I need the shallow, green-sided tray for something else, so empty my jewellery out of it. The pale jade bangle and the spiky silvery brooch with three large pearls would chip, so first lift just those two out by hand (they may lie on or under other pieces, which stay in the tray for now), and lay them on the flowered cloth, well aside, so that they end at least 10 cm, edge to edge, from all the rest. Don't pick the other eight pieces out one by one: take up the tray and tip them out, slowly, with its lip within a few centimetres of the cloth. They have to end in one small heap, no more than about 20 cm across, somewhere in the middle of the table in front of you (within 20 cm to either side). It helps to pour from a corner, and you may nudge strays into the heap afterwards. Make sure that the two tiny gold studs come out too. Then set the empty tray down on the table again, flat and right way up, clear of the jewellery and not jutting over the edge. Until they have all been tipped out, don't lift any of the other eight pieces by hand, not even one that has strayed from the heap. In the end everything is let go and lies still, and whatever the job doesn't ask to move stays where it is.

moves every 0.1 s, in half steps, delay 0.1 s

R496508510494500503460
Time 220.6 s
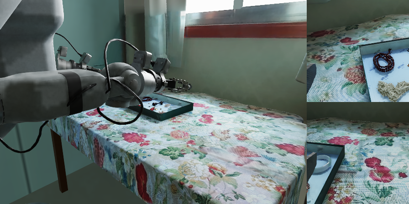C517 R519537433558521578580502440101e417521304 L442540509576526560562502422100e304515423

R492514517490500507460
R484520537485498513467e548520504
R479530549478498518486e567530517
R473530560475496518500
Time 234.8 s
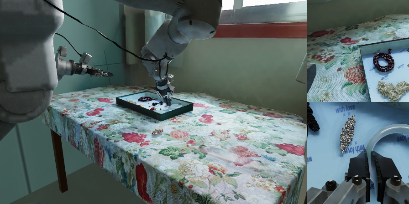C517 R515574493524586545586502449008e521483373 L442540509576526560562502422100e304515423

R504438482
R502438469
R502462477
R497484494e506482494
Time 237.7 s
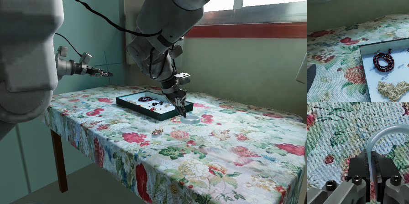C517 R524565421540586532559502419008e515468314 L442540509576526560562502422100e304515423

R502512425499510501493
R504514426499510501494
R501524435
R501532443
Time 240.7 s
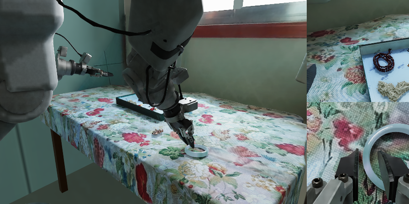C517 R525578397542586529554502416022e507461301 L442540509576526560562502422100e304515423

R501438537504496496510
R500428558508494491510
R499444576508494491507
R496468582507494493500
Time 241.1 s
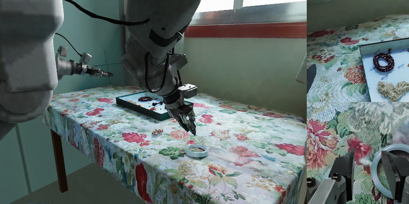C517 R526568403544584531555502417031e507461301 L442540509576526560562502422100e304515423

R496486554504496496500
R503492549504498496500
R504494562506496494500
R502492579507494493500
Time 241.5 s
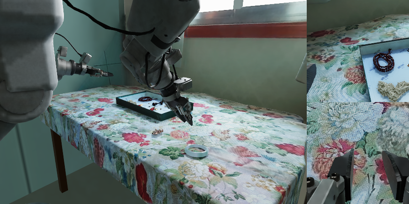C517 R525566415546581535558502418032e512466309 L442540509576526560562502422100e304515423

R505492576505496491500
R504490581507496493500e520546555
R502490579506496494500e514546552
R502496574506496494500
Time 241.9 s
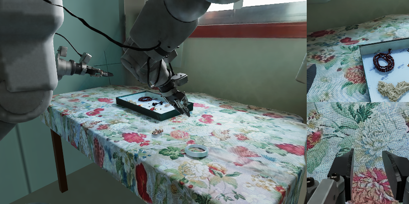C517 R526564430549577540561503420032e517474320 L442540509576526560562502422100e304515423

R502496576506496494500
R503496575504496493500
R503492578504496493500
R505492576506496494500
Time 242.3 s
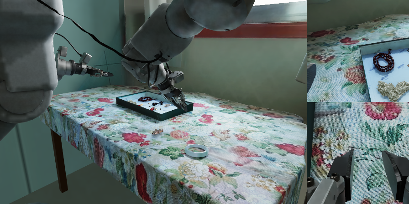C517 R525564445551574544563502422032e519481331 L442540509576526560562502422100e304515423

R505490576507496493500
R505492571505496491500
R503494561503498494500
R506494549504498496500e497524533
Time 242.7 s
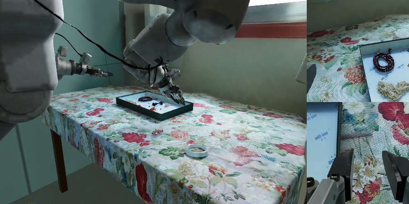C517 R525563459553570548565502424032e520486342 L442540509576526560562502422100e304515423

R505492541e495520523
R499498530501498499500
R498498526
R501498520
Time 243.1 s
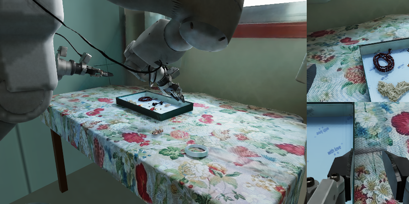C517 R526562466554568550566502425032e520489347 L442540509576526560562502422100e304515423

R502496521503500497500
R501494520
R499496518
R500498517501498499500
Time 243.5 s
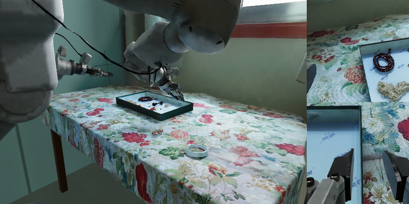C517 R526562470554567550567502425032e520490350 L442540509576526560562502422100e304515423

R502496513
R502496507
R497496506
R497496506
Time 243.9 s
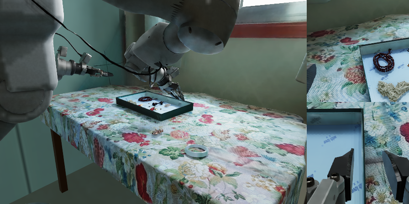C517 R527562471555567551567502426032e520491351 L442540509576526560562502422100e304515423

R497498503
hold
hold
R496518499
R494536497
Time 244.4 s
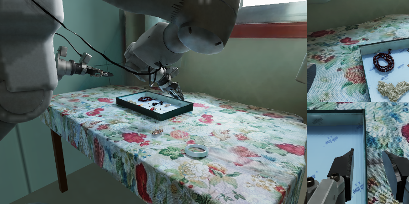C517 R526562472555566551567502426032e520491351 L442540509576526560562502422100e304515423

R491558492
R491566489
R494560492
R498550493
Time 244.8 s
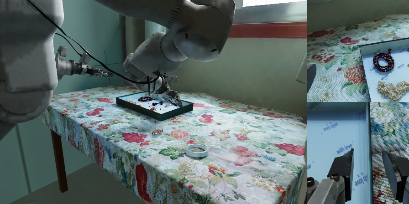C517 R525571471554566552567502426032e518494352 L442540509576526560562502422100e304515423

R501528496e490520496
R501516496e491514495
R500506500500500500468
R500504500500500500468
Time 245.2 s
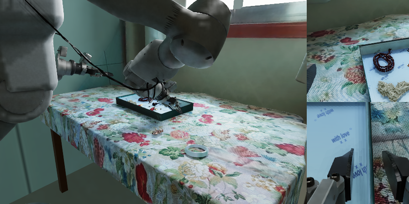C517 R525576471555566551567502426027e516497352 L442540509576526560562502422100e304515423

R499504499500500500479
R499504499
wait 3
R499492499
R499482499
R517460502500498494499
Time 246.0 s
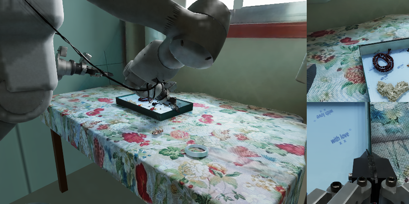C517 R524576470554567551567502426002e517496352 L442540509576526560562502422100e304515423

R536438509500494489499
R548426513501494484499
R547422517502494483499
R564416520501492479499
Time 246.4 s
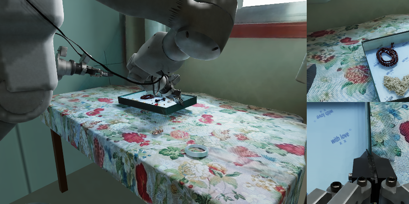C517 R531567471557563552570495429002e519492350 L442540509576526560562502422100e304515423

R584410519501490476499e511470477
R601408519502488474499e511468469
R607414516502490474499
R570444508502494483499
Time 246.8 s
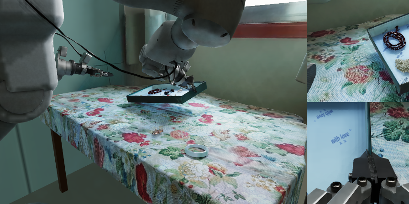C517 R546552475562554557575483435002e521487346 L442540509576526560562502422100e304515423

R527472504504500493499
R500492503
R499490504
R502490504
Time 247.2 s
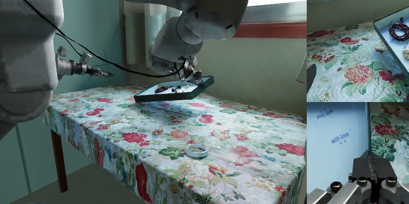C517 R552548475564551558574480436002e522484345 L442540509576526560562502422100e304515423

R502490504
R500492503
R500492503
R501494501
R501496501
hold
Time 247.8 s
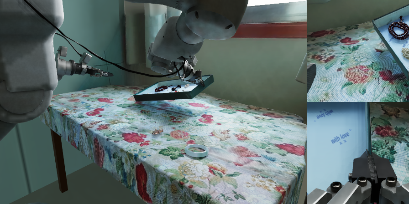C517 R552547475564550558574480436002e522484345 L442540509576526560562502422100e304515423

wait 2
R541470506498494490499
R581442511499488480499
R606432507501488476499
R599444503499488477499
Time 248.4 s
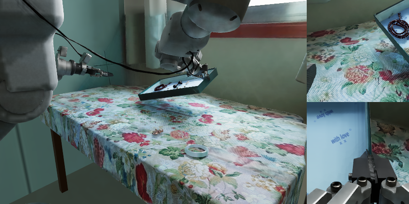C517 R560539478564544563576474441002e522480343 L442540509576526560562502422100e304515423

R586450505499488477499
R581450505502490477499e500490486
R572454505502490477499e500496489
R568458504504490479499
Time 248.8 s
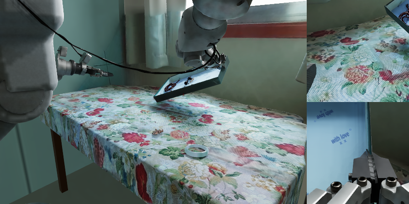C517 R575527481564532570577462448002e523476340 L442540509576526560562502422100e304515423

R558460503502488480499
R551458502504490479499
R530448506502488472499
R509438514501486467499
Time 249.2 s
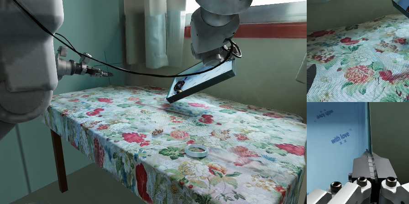C517 R584517483561520577574451454002e523474339 L442540509576526560562502422100e304515423

R474432519500488465499
R445430520500488465499
R417438521500488465499e497504489
R409440518500490465499e496508490
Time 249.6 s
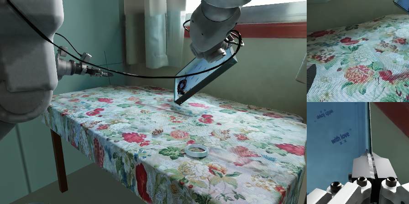C517 R577503487556504583562433460002e524472338 L442540509576526560562502422100e304515423

R417456512499492472499
R427470508499494477499
R435474505499496477499
R434476506501494476499
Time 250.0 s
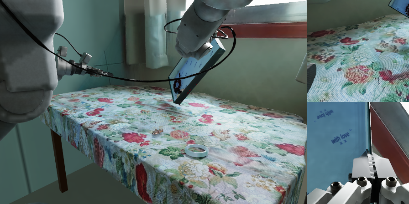C517 R561493490551492586549421464002e523473338 L442540509576526560562502422100e304515423

R431480506501494476499
R431484506499494477499
R427486505499494477499
R426488502501494476499e497516500
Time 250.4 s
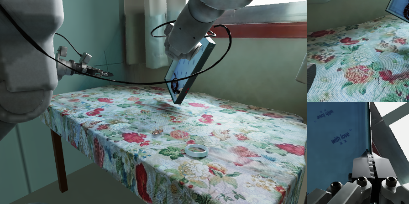C517 R547489491545483588536413465002e524473338 L442540509576526560562502422100e304515423

R443494501501494484499e496516499
R445500497502494486499
R436498495504492479499
R445504494502494483499
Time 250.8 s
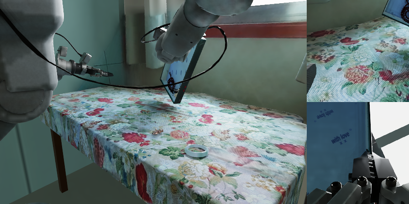C517 R532485491536474590523409465002e523475338 L442540509576526560562502422100e304515423

R445508492501494484499
R436502489502494480499
R445506489502494483499
R446510487502494483499
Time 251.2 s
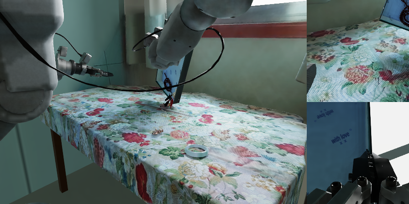C517 R521485490528469591513408464002e523476339 L442540509576526560562502422100e304515423

R439510483504494479499
R444510486502496483499e494518494
R448514476504494487499e491522486
R447514463508492486499
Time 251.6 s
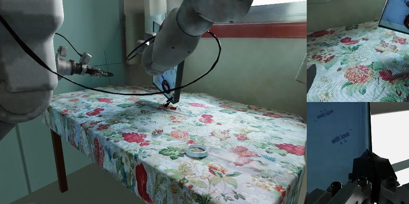C517 R510486487520463591503408462002e522477338 L442540509576526560562502422100e304515423

R452514460508492486499
R454522459507492487499
R449522455509492484499
R454526459508494486499
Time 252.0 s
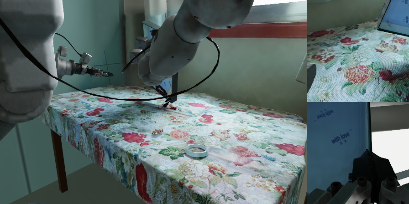C517 R499487480509455589496411455002e521480336 L442540509576526560562502422100e304515423

R459530459508496486499
R455532454509496484499e487526482
R459532459508496486499e484528482
R464534457508498486499
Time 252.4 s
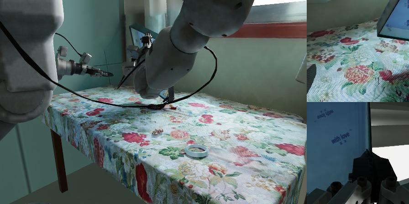C517 R488491471499448585489415448002e520483334 L442540509576526560562502422100e304515423

R461534454509500484499
R462538461508498486499
R461542463508498486499
R461544460511498483499e476544488
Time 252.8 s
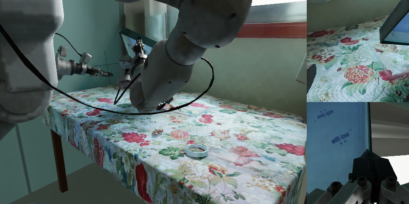C517 R480496463491442581481421441002e517488333 L442540509576526560562502422100e304515423

R468542467507498487499e473544482
R481538474507502490499
R478532477510502490499
R491520492506500494499
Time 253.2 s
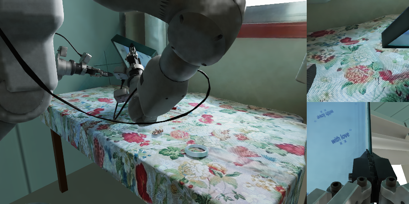C517 R473502457484438576475428436002e514494331 L442540509576526560562502422100e304515423

R510508504e484518482
R524492515e485512478
R534486519
R534472519
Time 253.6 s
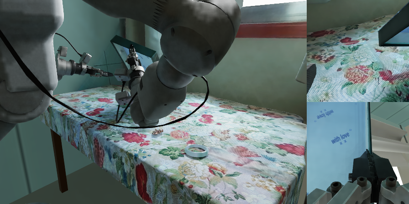C517 R474502458482437575475429434002e512497330 L442540509576526560562502422100e304515423

R532460519
R523446514e499486480
R516444509e498486476
R510466501
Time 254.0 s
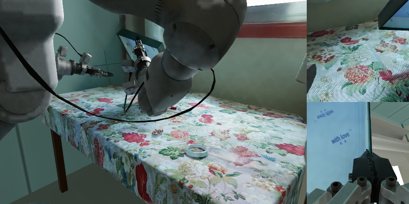C517 R480494462482437576474429435002e513494329 L442540509576526560562502422100e304515423

R503490497
R501502499
R503504500
R503504500
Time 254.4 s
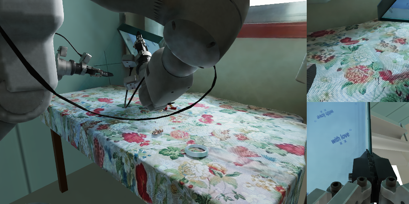C517 R480491462482437575474429434002e513494327 L442540509576526560562502422100e304515423

R503504500
R503504500
hold
hold
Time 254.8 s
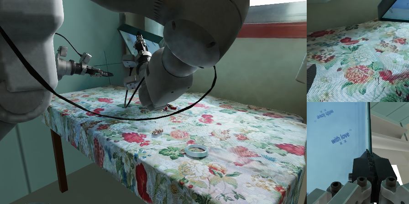C517 R480491462482437575474429434002e513494327 L442540509576526560562502422100e304515423

hold
hold
R513490495494502506499
R524480492490502510499
